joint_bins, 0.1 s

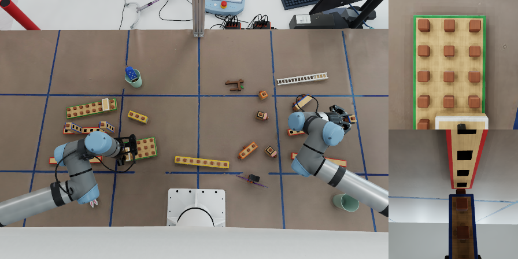R joints 37 -86 106 -126 70 -38, 431 -682 120, 15 -93 -35, 99 16 0, 32. L joints -25 -90 -117 -106 -106 7, 285 341 44, -1 1 -100, -98 -19 1, 0. Camera 143 -10 1103, 24 2 -97, 1 -100 -2

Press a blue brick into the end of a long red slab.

128 128 128 128 128 128 0 128 128 127 128 128 128 0
